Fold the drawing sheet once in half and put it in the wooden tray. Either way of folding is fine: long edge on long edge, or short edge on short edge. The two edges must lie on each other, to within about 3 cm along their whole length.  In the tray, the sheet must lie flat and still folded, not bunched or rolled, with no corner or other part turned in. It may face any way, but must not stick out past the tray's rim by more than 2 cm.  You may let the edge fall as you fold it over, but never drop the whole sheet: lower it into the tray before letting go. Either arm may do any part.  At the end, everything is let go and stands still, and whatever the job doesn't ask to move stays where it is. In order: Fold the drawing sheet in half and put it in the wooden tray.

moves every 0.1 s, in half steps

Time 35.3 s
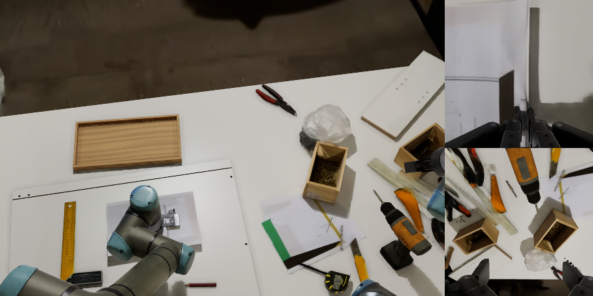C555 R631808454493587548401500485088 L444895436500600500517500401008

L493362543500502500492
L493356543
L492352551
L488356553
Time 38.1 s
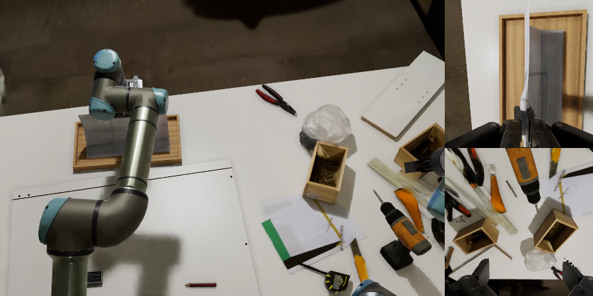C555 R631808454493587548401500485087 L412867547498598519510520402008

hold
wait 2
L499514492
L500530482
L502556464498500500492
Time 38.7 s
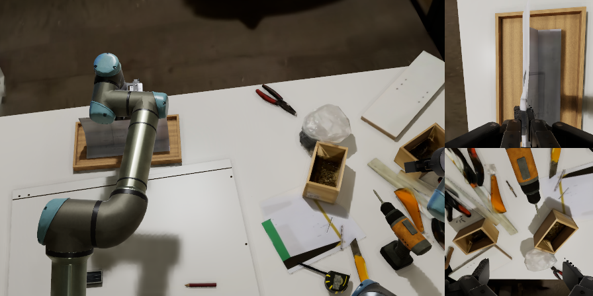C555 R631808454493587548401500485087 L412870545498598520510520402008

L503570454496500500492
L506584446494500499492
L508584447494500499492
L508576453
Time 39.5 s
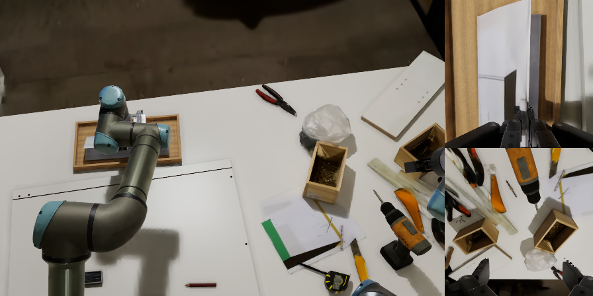C555 R631808454493587548401500485087 L413895531498599514510514402008

L502558504
L501548510494500499492
L501538510
L499520506
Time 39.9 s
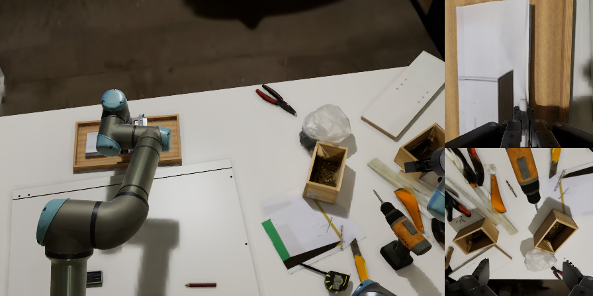C555 R631808454493587548401500485087 L413903532499599512510512401008

L500512502
hold
hold
hold
hold
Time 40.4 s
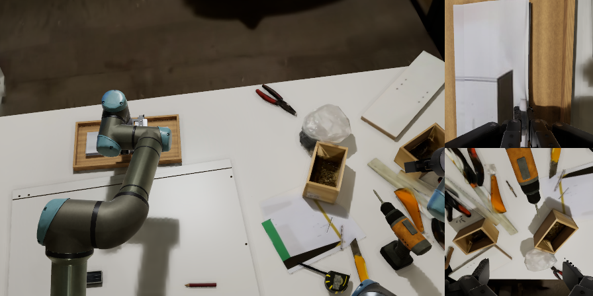C555 R631808454493587548401500485087 L413904532499599511510512401008

hold
hold
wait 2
L500500500500500500527
L500500500500500500527
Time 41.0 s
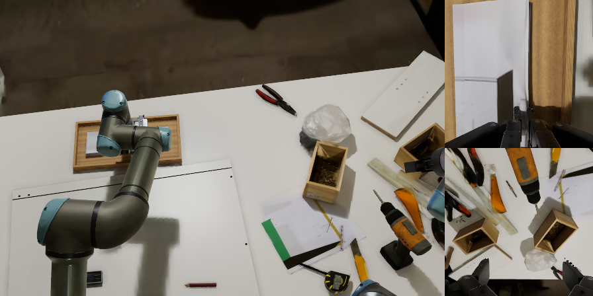C555 R631808454493587548401500485087 L413904532499599511510511401008

L500500500500500500527
L500500500500500500517
L500482498500500500505
L501466494
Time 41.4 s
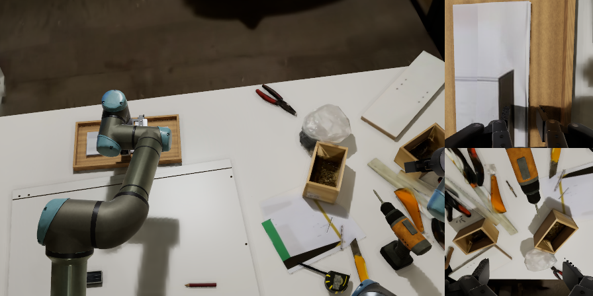C555 R631808454493587548401500485087 L413904532499599511510511401035

L501428488
L504402486
L504386484
L504386484
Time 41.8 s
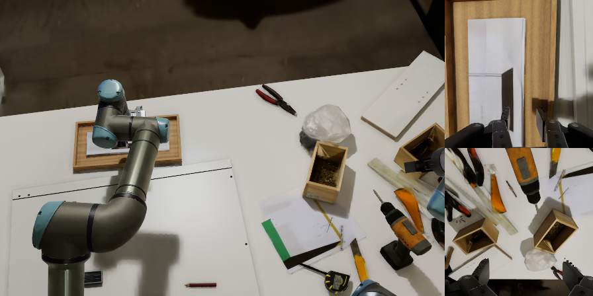C555 R631808454493587548401500485087 L413887529499599511510511401035

L504402486
L503416488
L503442492
L503456494
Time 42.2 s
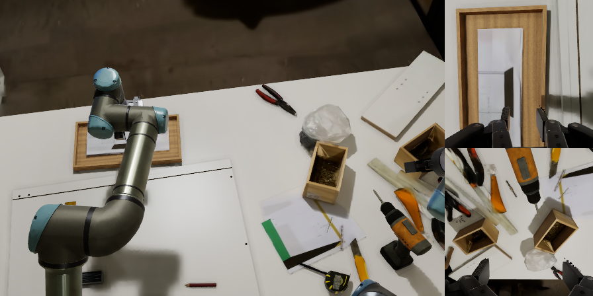C555 R631808454493587548401500485087 L413874528499599511510511401035

L502478498
L504486498
L504494500
L502496498
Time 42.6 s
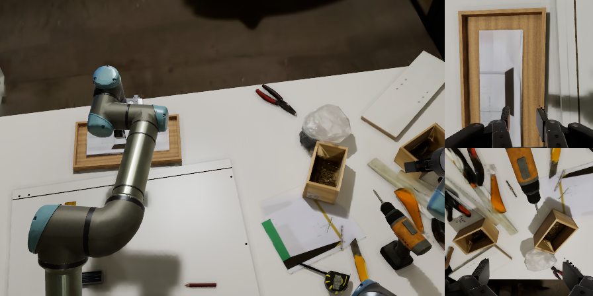C555 R631808454493587548401500485087 L413872528499599511510511401035

L502496498
L502496498
L502496498
L502496498
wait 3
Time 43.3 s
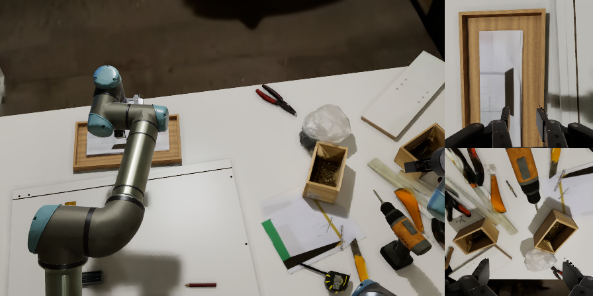C555 R631808454493587548401500485087 L413871527499599511510511401035

hold
hold
hold
hold
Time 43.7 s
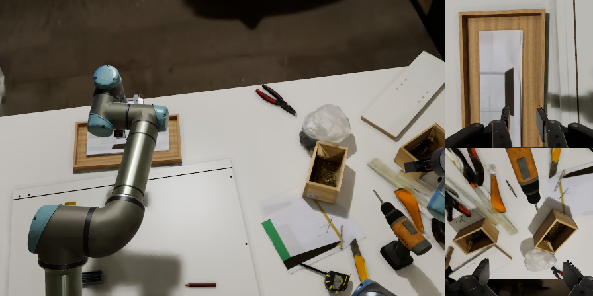C555 R631808454493587548401500485087 L413871527499599511510511401035

hold
hold
hold
hold
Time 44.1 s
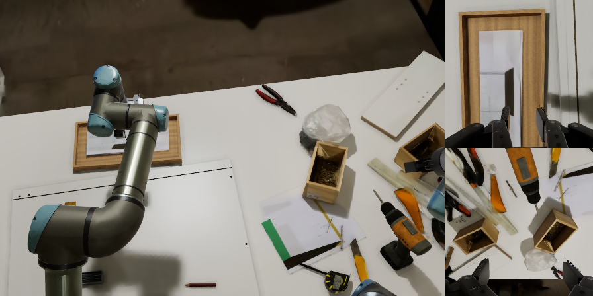C555 R631808454493587548401500485087 L413871527499599511510511401035

hold
hold
hold
hold
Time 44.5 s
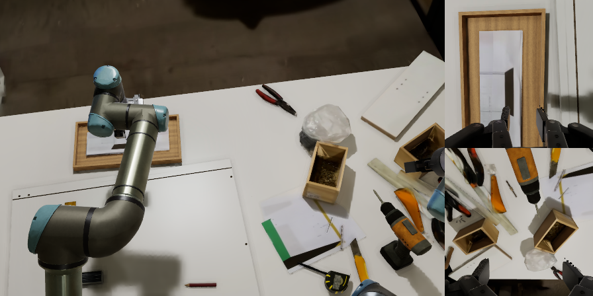C555 R631808454493587548401500485087 L413871527499599511510511401035

done
